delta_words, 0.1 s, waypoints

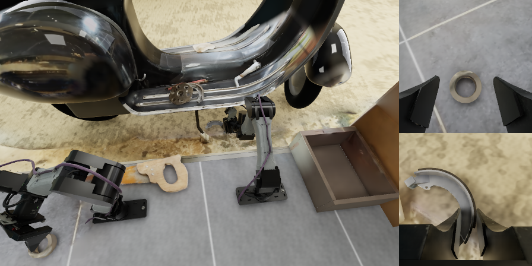R 156 984 709, -53 47 71, 82 4 58, 24. L -553 688 53, -37 38 -85, -92 1 40, 86. Camera 1023, 0 83 55, 100 0 0

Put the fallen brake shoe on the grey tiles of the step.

R right 20 up 53 near 5 tipaway 9 ccw 11 close 24 L right 0 tipaway 0 open 1
